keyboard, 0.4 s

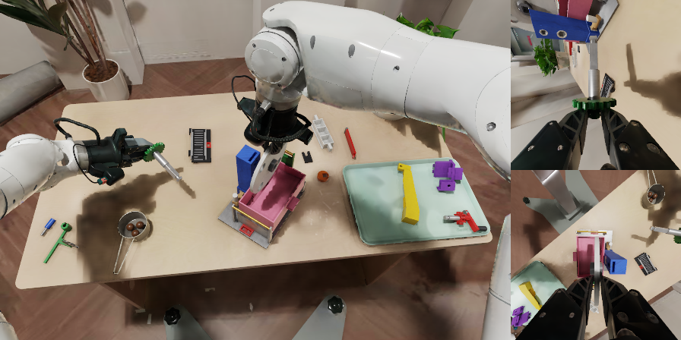R 32 543 402, -3 100 3, -84 -4 54, 8. L -269 676 494, 68 52 51, -49 85 -21, 16. Camera 816, 0 85 53, 100 0 0

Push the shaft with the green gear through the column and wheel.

R> a4 f9 w2 k1 e1 l1 x8 L> d44 r6 w17 i5 q3 l10 x16
